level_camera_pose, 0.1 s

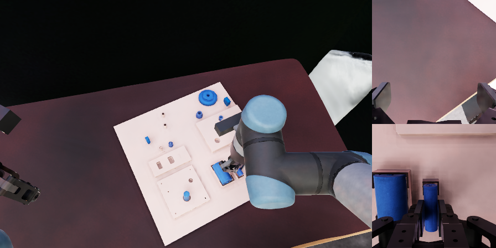R 144 713 255, 0 100 1, 89 0 45, 13. L -284 440 130, 2 100 4, 89 0 -46, 85. Camera 759, 0 88 48, 100 0 0
R536678314500600501589500545013 L429610282502600504589500454085

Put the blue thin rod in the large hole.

R536679313500600500589500545000
